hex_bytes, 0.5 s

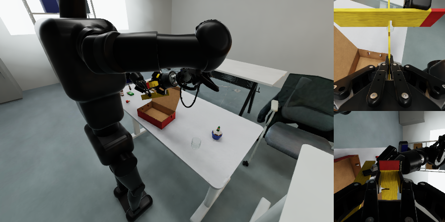R -79 309 690, -69 43 57, -26 -89 37, 33. L -100 394 727, 63 56 -54, -54 -18 -82, 4. Camera 602, 1 58 82, 100 -1 0

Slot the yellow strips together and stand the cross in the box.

7F973F7FA800800800FFF800800800800800800FFF
